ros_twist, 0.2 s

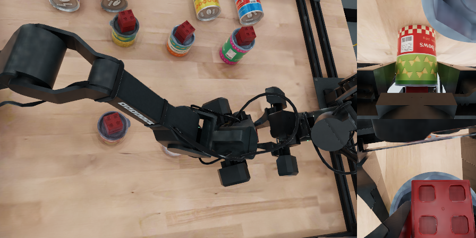R -112 -129 97, 1 66 -76, 100 -2 0, 31. L -112 -120 55, 12 -77 -62, 99 15 -1, 63. Camera -232 206 697, 26 -27 -93, -9 -96 26

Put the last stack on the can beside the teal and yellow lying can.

right_twist: {linear: {x: 0.000, y: 0.004, z: 0.006}, angular: {x: 0.01, y: 0.04, z: -0.01}}
right_gripper: {position: 0.016}
left_twist: {linear: {x: 0.000, y: 0.000, z: 0.000}, angular: {x: 0.00, y: 0.00, z: 0.00}}
left_gripper: {position: 0.054}
